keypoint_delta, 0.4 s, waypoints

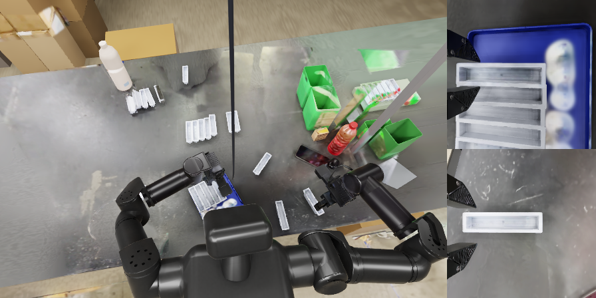R 429 1180 318, 0 100 1, 91 0 42, 48. L -72 1209 452, -5 99 9, -88 0 -47, 34. Camera 1268, -2 89 46, 100 2 0

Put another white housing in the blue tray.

R500500500504500502496500499 L500492500492500496507500504
